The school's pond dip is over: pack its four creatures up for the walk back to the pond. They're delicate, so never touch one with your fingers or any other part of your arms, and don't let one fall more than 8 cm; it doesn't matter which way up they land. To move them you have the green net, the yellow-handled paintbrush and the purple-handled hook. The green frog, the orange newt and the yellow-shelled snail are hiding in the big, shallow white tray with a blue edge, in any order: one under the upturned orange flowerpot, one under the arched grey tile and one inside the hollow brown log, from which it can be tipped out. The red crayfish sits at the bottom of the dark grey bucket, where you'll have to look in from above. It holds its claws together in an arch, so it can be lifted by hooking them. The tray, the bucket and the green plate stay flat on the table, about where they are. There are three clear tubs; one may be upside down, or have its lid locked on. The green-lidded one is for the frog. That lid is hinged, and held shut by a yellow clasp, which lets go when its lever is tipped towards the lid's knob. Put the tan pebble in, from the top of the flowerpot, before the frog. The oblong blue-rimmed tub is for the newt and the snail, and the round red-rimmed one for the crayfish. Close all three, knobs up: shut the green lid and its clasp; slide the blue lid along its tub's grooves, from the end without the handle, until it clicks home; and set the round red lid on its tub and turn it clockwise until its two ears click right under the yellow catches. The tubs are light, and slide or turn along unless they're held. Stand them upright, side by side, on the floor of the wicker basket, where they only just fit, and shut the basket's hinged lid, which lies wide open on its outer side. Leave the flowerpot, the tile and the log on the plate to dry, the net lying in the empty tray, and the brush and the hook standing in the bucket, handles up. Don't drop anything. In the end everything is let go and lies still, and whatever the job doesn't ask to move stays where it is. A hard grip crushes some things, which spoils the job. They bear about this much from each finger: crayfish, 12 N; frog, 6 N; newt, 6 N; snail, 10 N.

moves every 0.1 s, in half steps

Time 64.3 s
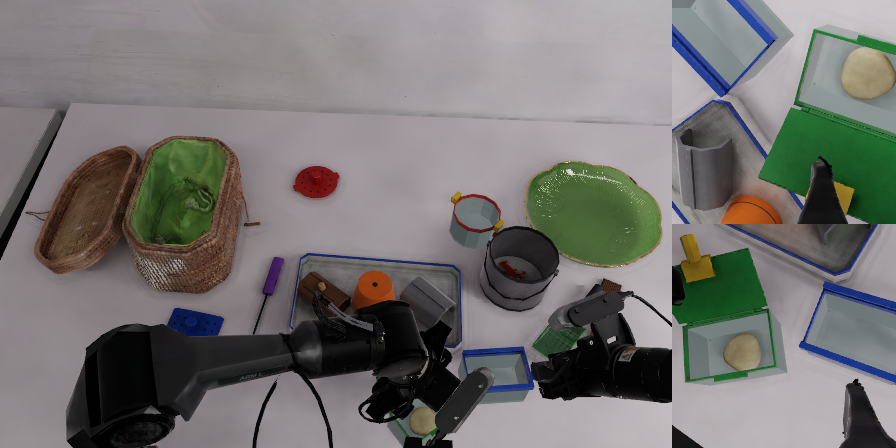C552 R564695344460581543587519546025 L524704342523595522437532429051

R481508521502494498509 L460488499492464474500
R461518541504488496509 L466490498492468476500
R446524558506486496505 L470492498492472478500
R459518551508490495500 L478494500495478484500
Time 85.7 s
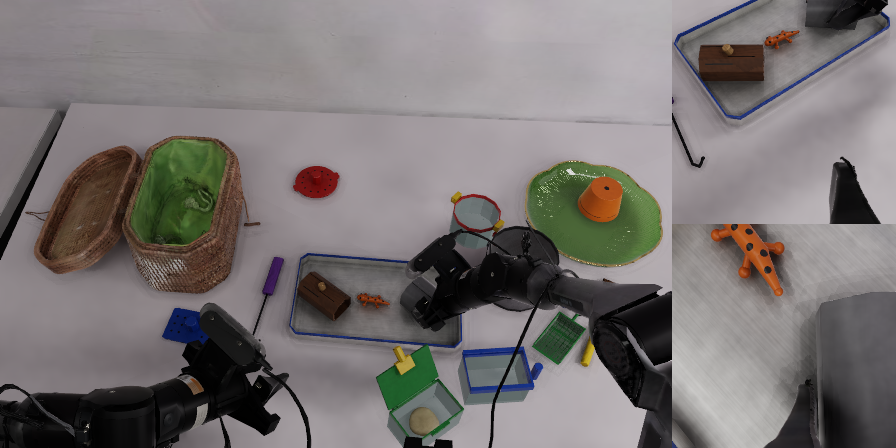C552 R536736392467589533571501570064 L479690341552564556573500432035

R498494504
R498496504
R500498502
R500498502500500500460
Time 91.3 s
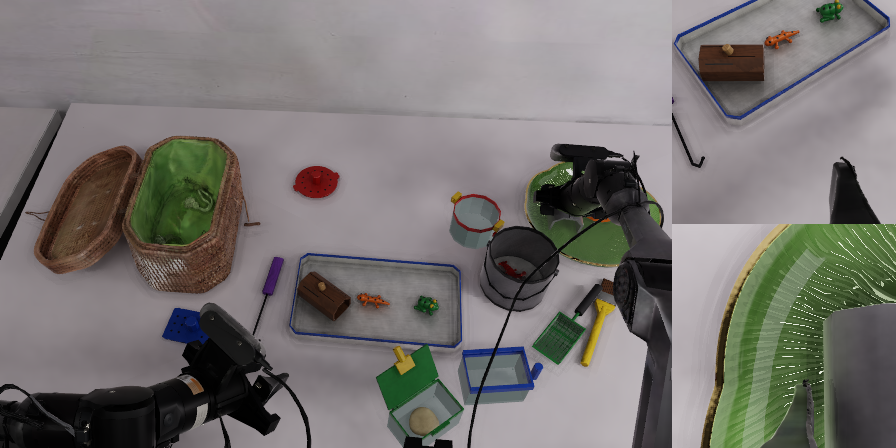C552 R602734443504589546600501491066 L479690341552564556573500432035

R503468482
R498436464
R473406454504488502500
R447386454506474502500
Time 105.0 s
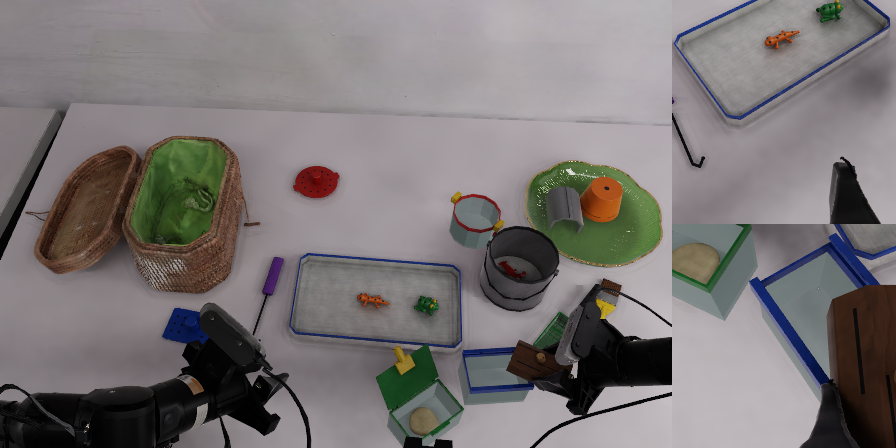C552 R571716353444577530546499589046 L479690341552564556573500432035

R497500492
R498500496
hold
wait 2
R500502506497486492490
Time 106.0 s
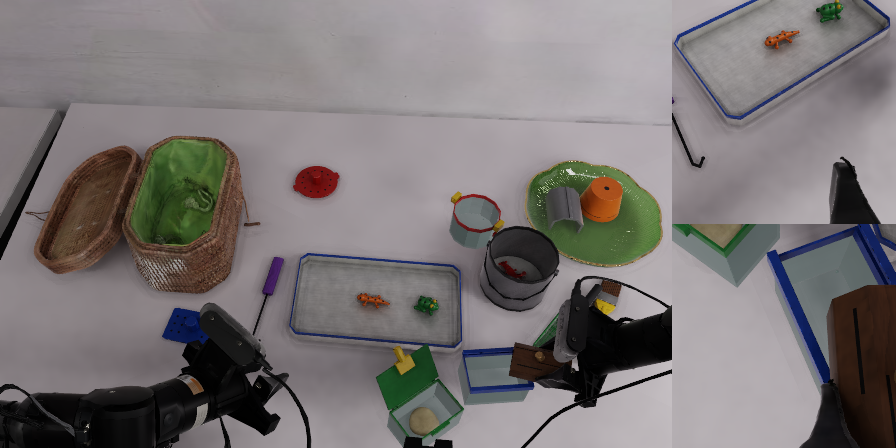C552 R572716354448584516527498596046 L479690341552564556573500432035

R503506516490462477490
R501506514492464476490
R499506514494468476490
R497508512496470476490
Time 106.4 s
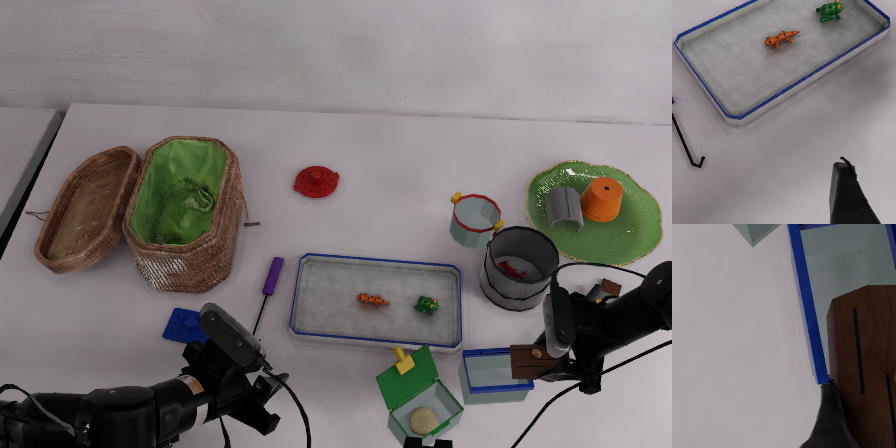C552 R572717356457590504506499600046 L479690341552564556573500432035

R497508514496470476490
R497508512498478474490
R497508512498486472490
R495508510500492470490
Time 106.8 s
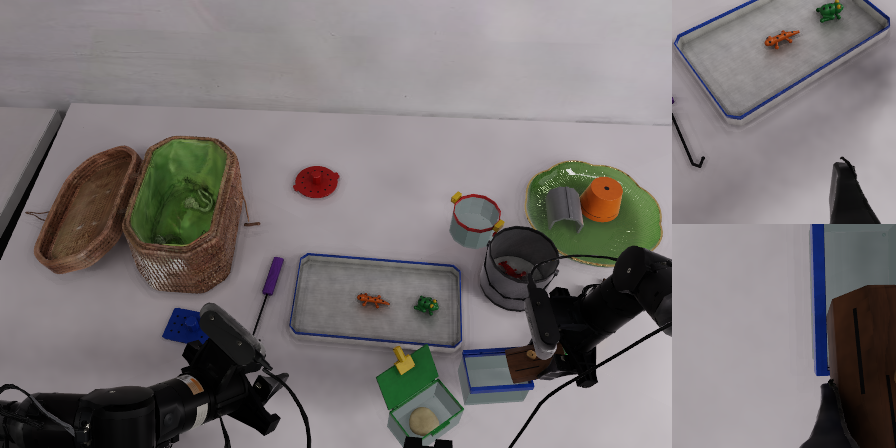C552 R572717356470595498493500600046 L479690341552564556573500432035

R495506512502494470490
R495506514504498470490
R497506512504500470490
R497504510504502470490
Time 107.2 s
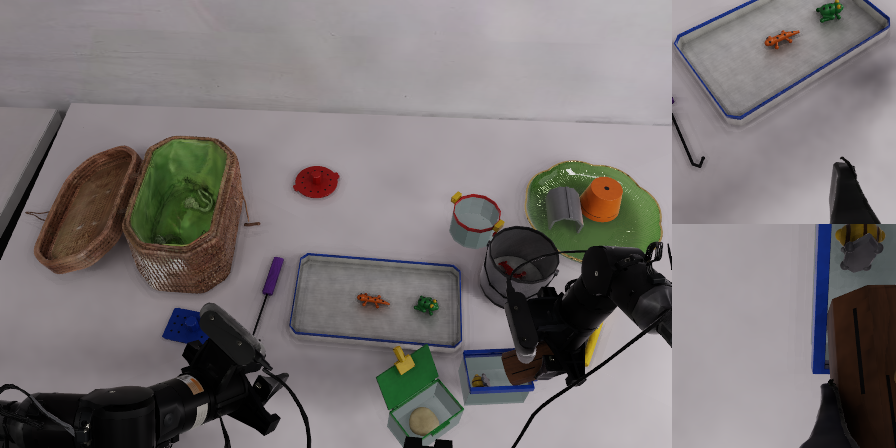C552 R571718356486599498491501600046 L479690341552564556573500432035

R495502510504502470490
R495502512503500480490
R497502510501500490490
R497502508
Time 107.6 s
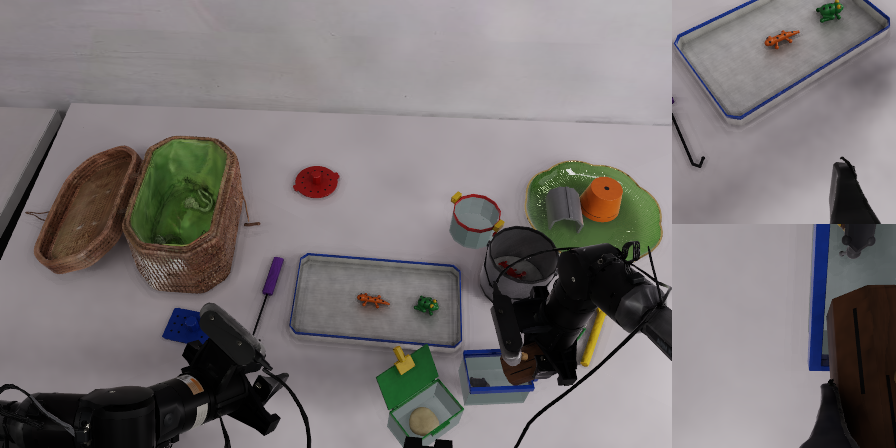C552 R571718357496600499491501600046 L479690341552564556573500432035

R497502508
R509492509500502504490
R521480511501502510490
R529472508501500514490
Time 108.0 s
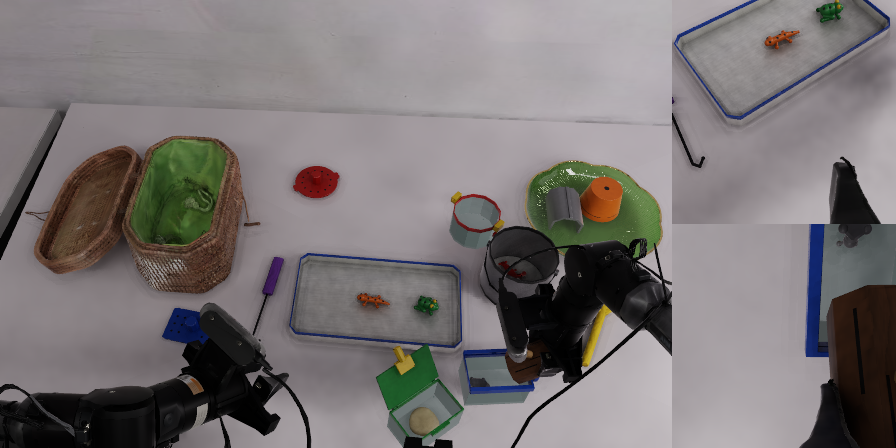C552 R573717357495600498492502600046 L479690341552564556573500432035

R528464506501500518490
R528460506501498518490
R526460506501498518490
R516472505503498514490
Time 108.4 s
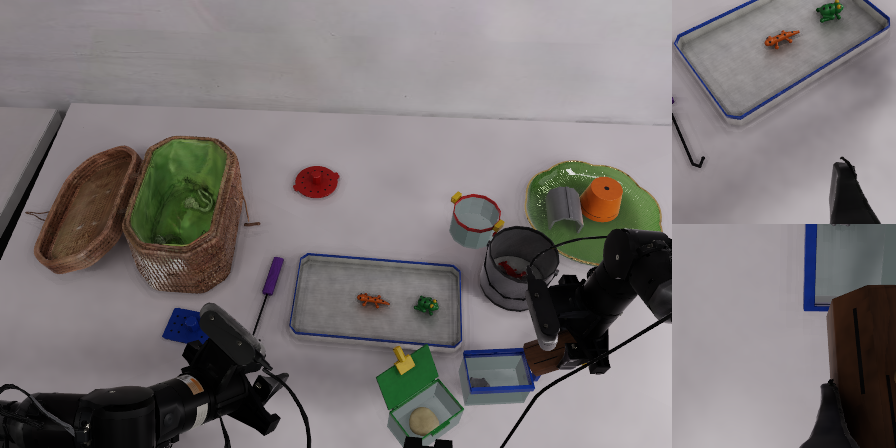C552 R578712358487599497492502600046 L479690341552564556573500432035

R504482504503500510490
R496488504504500506490
R496490506
R496492506
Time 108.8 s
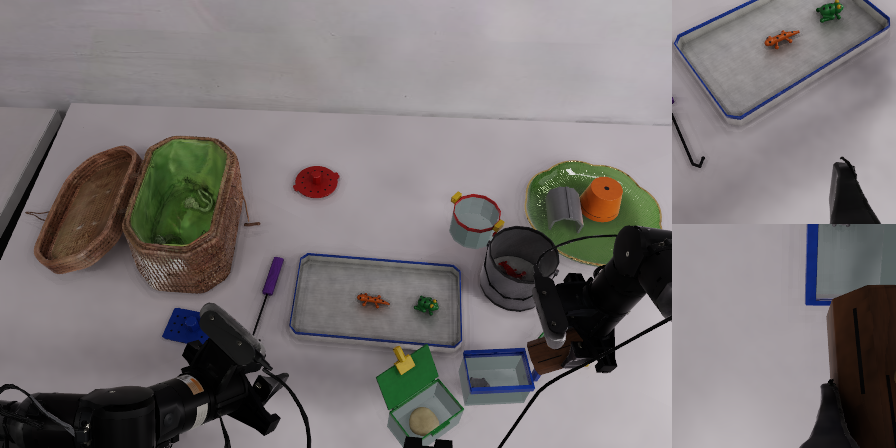C552 R579711357485599497491502600046 L479690341552564556573500432035

R496492506
R496494506
R498496504
hold
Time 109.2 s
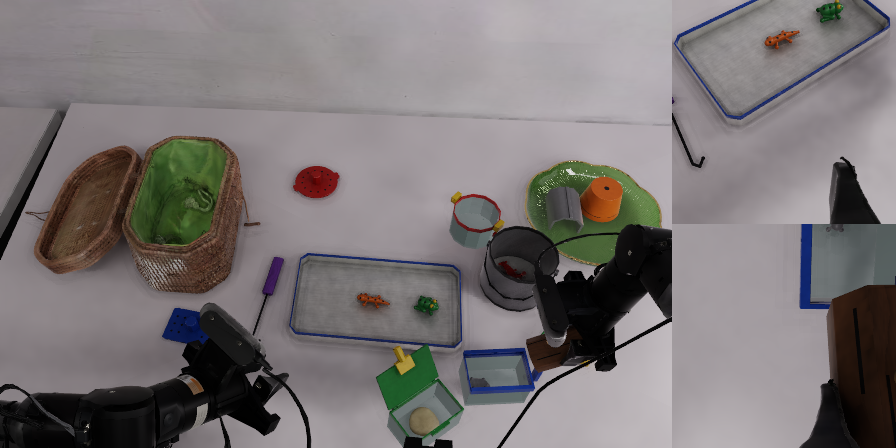C552 R579710358483599498492501600046 L479690341552564556573500432035

hold
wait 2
R507490514504516504490
R512480525509530507490
R517474537513542509490
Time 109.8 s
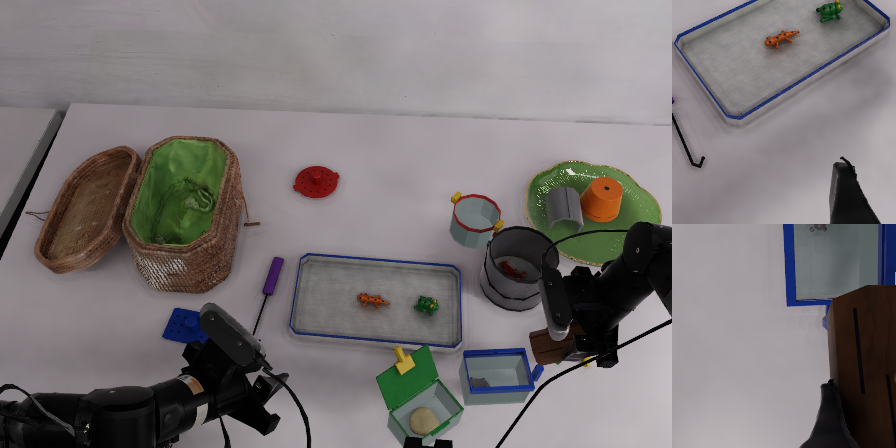C552 R580708360481598501500499600046 L479690341552564556573500432035

R519472543513548511490
R526478552513550511490
R530484560513550511490
R537490568513550511490
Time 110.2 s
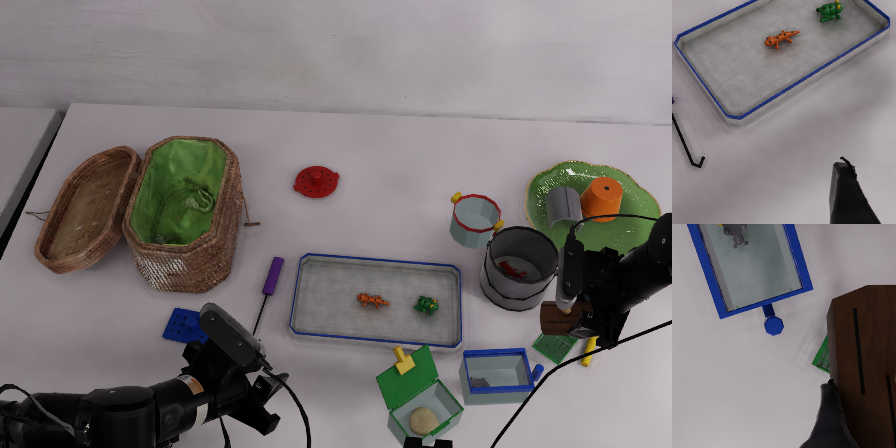C552 R584704368478596515526491596046 L479690341552564556573500432035

R539496573511548513490
R544500579509548513490
R544502583509548513490
R530506560507534510490
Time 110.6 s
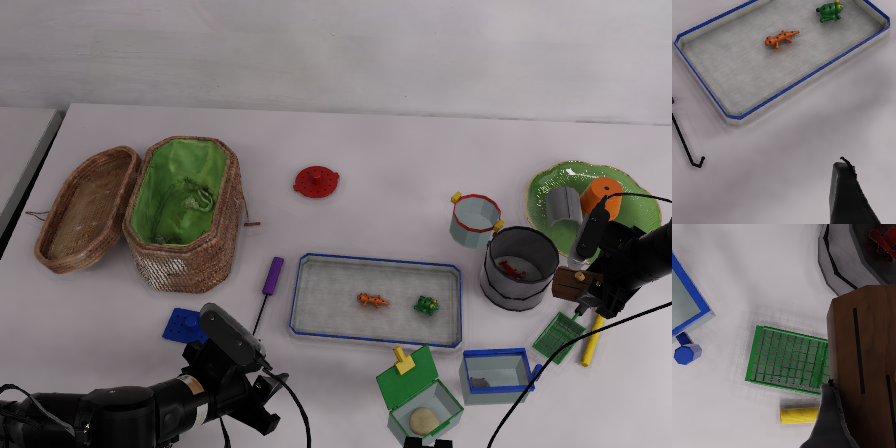C552 R590703380477594526550488586046 L479690341552564556573500432035

R532506560507534510490
R537506566509538509490
R530506556507532508490
R534506562507534510490
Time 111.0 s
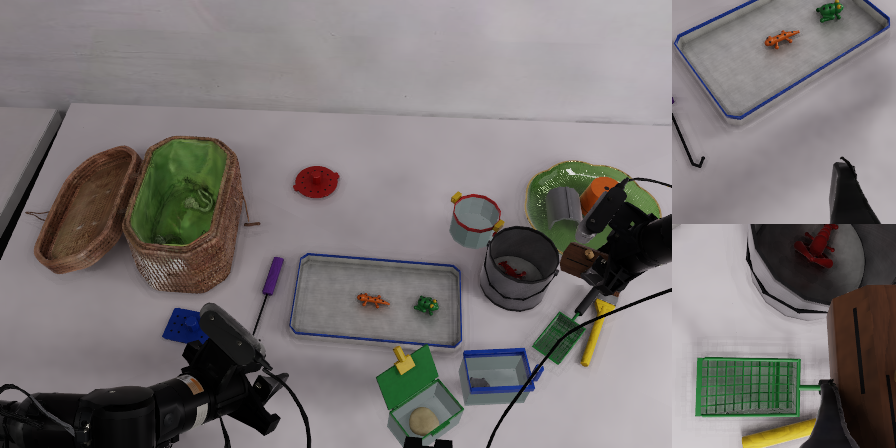C552 R595702389478591535564487575046 L479690341552564556573500432035

R539506569507538512490
R532508558507532510490
R534508562507534510490
R539508567509538509490
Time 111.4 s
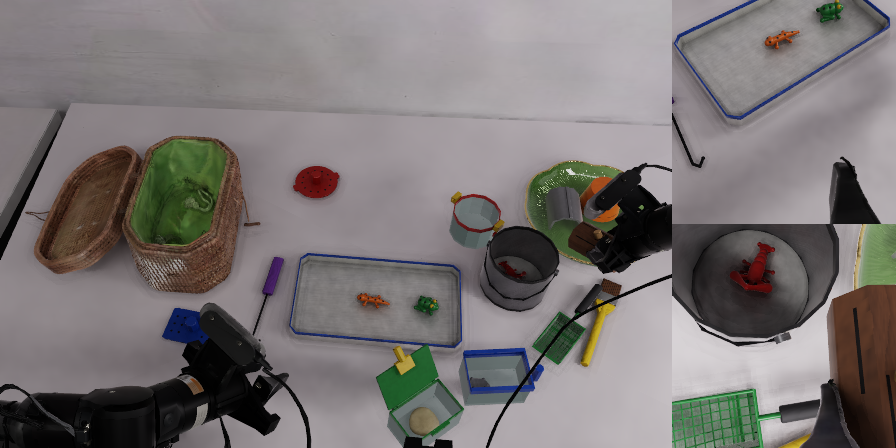C552 R600702398480589542577487563046 L479690341552564556573500432035

R532506558507532508490
R536510562509536509490
R541512567509540511490
R532512554507532510490
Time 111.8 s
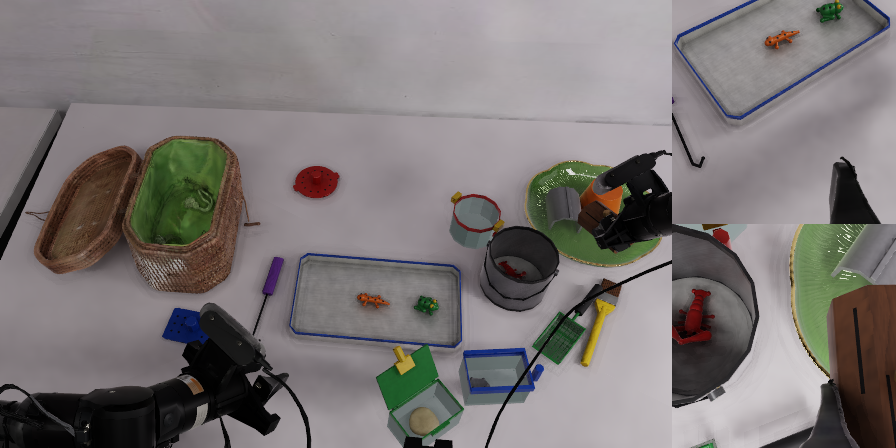C552 R605703408485586549588489546046 L479690341552564556573500432035

R534516556509534509490
R536522562509538509490
R541532569513546511490
R539542569513548511490
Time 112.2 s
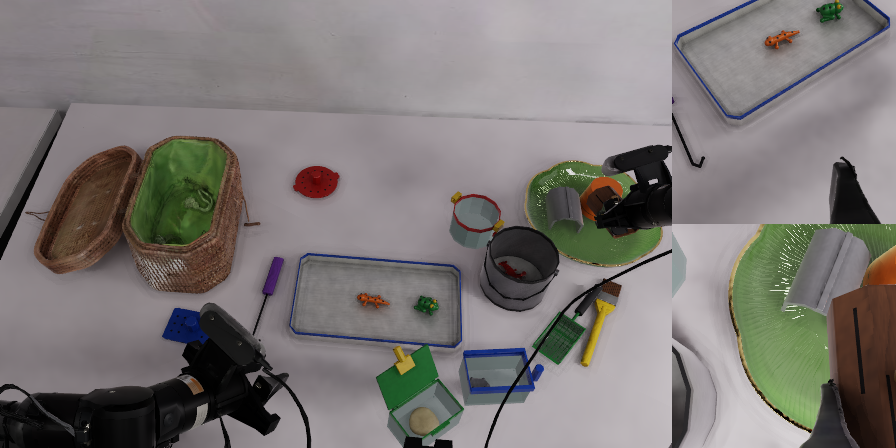C552 R611706418491582556596493526046 L479690341552564556573500432035

R532562560513546511490
R526574550511546511490
R514560533508532505490
R508570524506526506490
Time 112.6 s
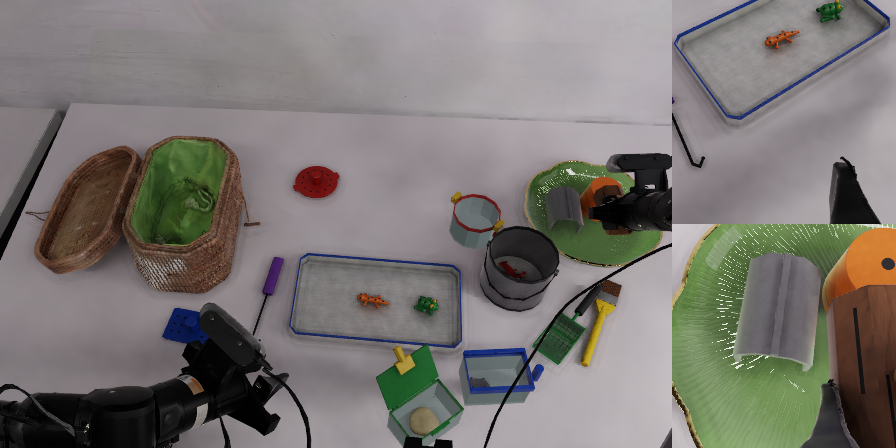C552 R615715425501579562600498502046 L479690341552564556573500432035

R508578522506524506490
R507574520504522504490
R501582512502516504490
R496588506502508502490
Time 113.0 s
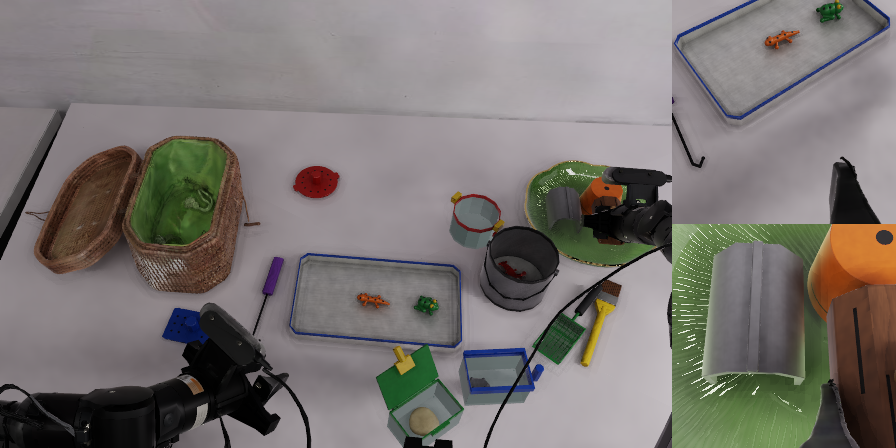C552 R617726427506577563600500491046 L479690341552564556573500432035

R496572504
R496552502
R496528500498500498514
R496516500498500498512
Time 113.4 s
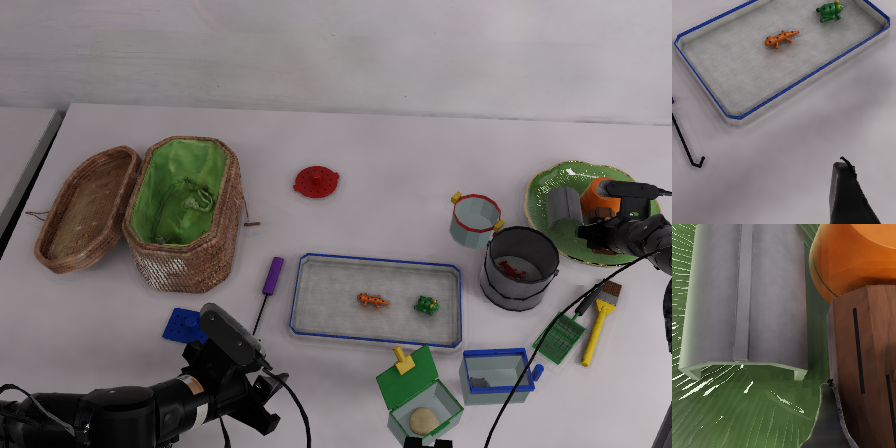C552 R617732428506577564599501490051 L479690341552564556573500432035

R494514500498500498510
R494514500
R494514500
R494512500
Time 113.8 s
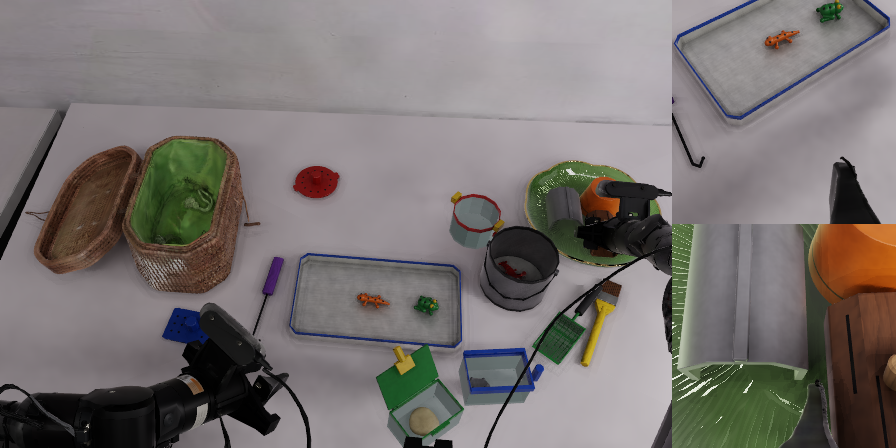C552 R617733428507577564599500490056 L479690341552564556573500432035

R492484474
R490452449498500500500
R483440431495508508500
R475438428491516515500
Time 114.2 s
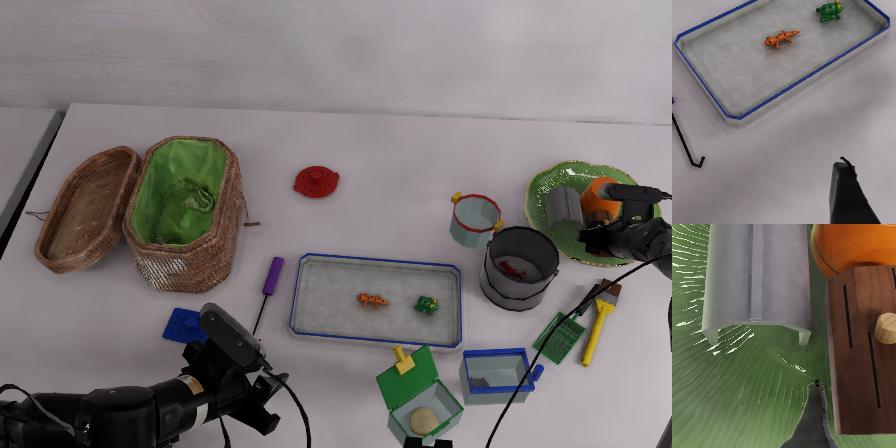C552 R615727421507578562599501487056 L479690341552564556573500432035

R471456426483524521491
R467470424478530526491
R465480424476532528489
R467486424476534528493
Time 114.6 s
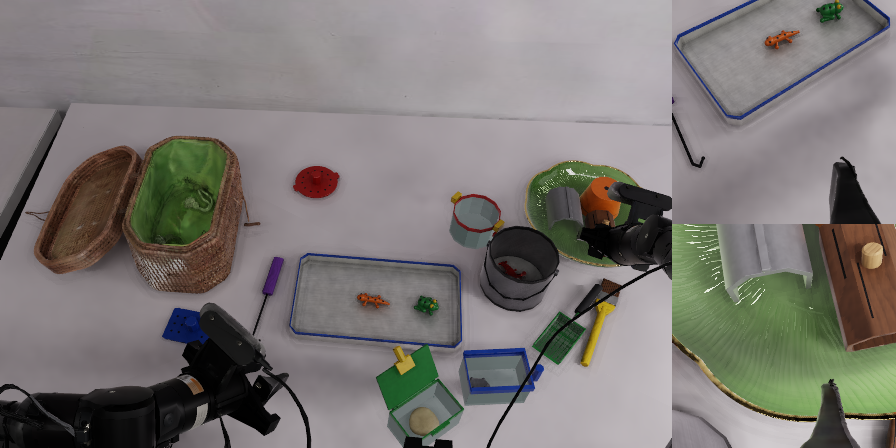C552 R610722410505585553595512470044 L479690341552564556573500432035

R467496422478534526491
R467504422478534526494
R467512428478530526492
R472514436479526521494
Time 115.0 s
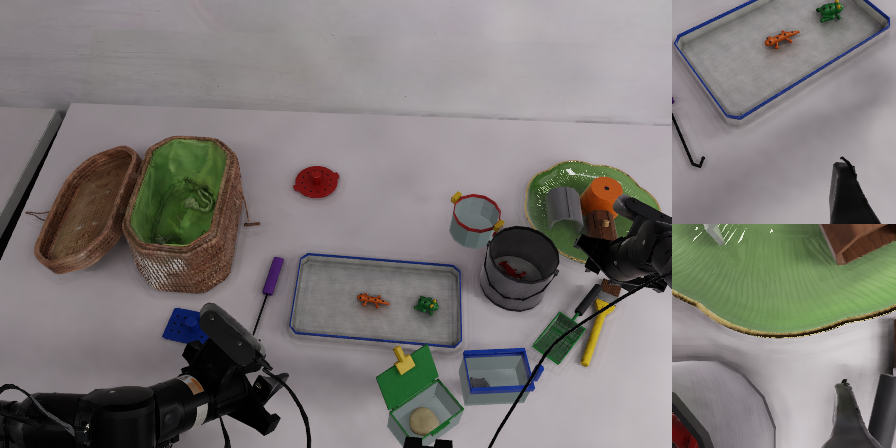C552 R606722400502591542586520452033 L479690341552564556573500432035

R474514446483522519500
R481508463489516513500
R484504469491512511494
R484504471493510511494
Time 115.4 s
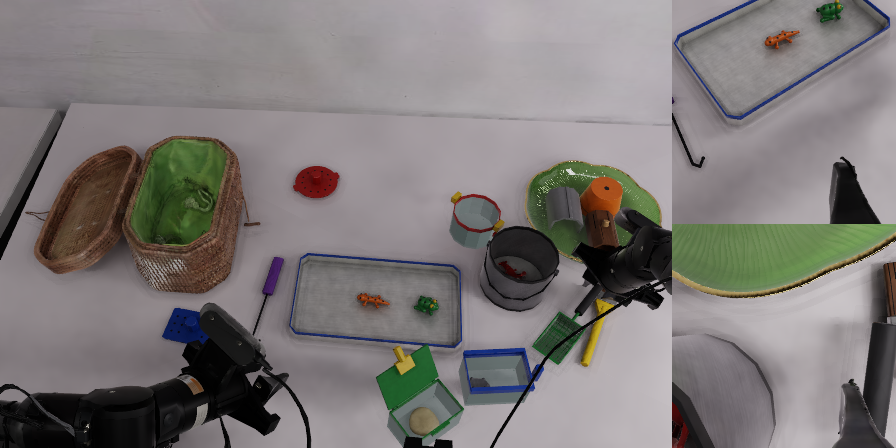C552 R604724394500593536580522444028 L479690341552564556573500432035

R484504471493510511500
R486504473493510511500
R486502475493510511500
R486502475493510509500
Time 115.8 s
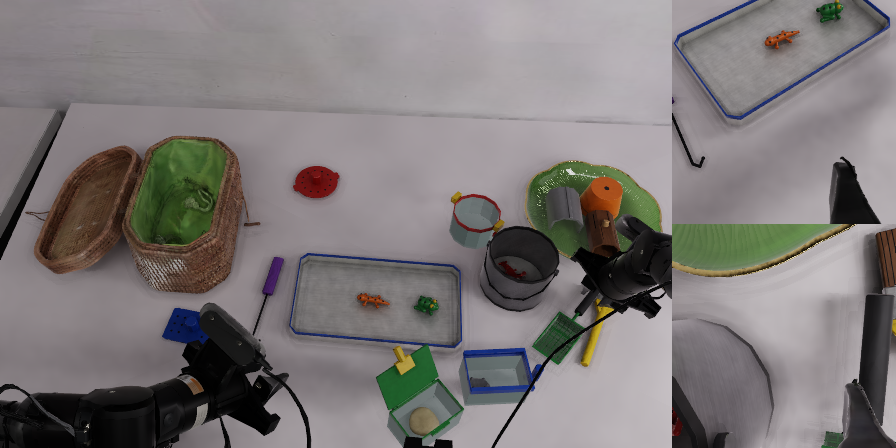C552 R602725391498594533576523439026 L479690341552564556573500432035

R486504475493510509500
R488502477495508508500
R491500483496504506500
R493498486
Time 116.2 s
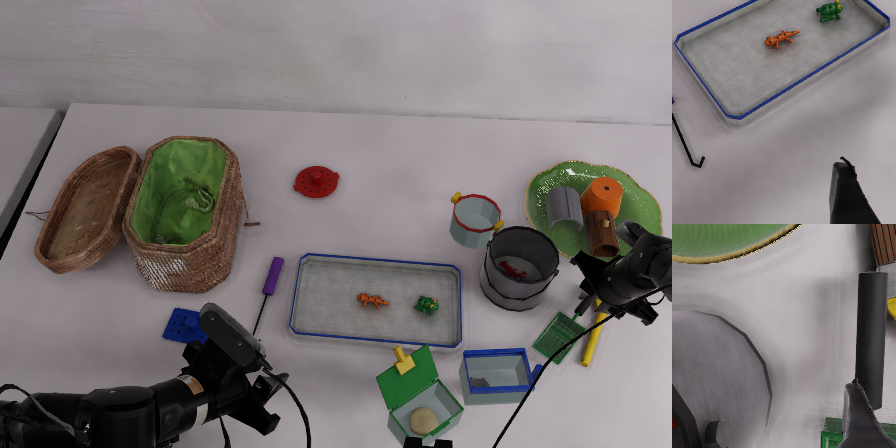C552 R601726390497595531573524436026 L479690341552564556573500432035

R493496490
R495496490
R495496490
R495496490
